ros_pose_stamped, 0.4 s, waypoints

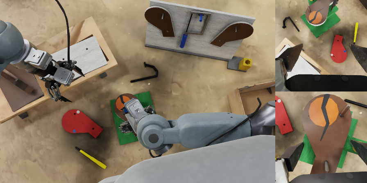R 266 27 131, 31 13 -94, 38 -93 0, 94. L 372 191 282, -29 -41 -87, -82 57 0, 92. Camera 112 45 1191, 22 -5 -97, -21 -98 0
right_pose: {position: {x: 0.2661, y: 0.0274, z: 0.1306}, orientation: {x: -0.967, y: -0.188, z: -0.169, w: 0.035}}
right_gripper: {position: 0.0936}
left_pose: {position: {x: 0.3716, y: 0.1912, z: 0.2822}, orientation: {x: 0.446, y: -0.857, z: 0.119, w: 0.229}}
left_gripper: {position: 0.0922}

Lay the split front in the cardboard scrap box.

right_pose: {position: {x: 0.2685, y: 0.0280, z: 0.1308}, orientation: {x: -0.967, y: -0.189, z: -0.169, w: 0.035}}
right_gripper: {position: 0.0423}
left_pose: {position: {x: 0.3714, y: 0.1914, z: 0.2824}, orientation: {x: 0.446, y: -0.857, z: 0.119, w: 0.229}}
left_gripper: {position: 0.0934}
